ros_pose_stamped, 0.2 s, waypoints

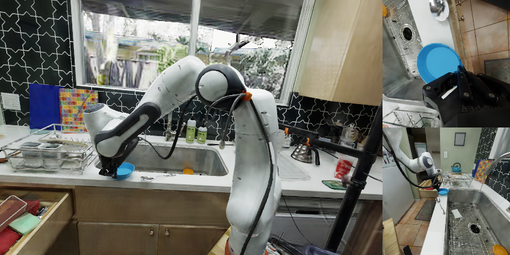R 581 105 30, 13 -28 -95, -40 86 -31, 3. Camera -113 492 505, 58 -77 -28, -77 -63 10
pose: {position: {x: 0.5812, y: 0.1046, z: 0.0299}, orientation: {x: -0.215, y: 0.964, z: -0.154, w: 0.033}}
gripper: {position: 0.0030}

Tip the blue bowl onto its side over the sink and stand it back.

pose: {position: {x: 0.5816, y: 0.1043, z: 0.0299}, orientation: {x: -0.215, y: 0.964, z: -0.149, w: 0.037}}
gripper: {position: 0.0001}
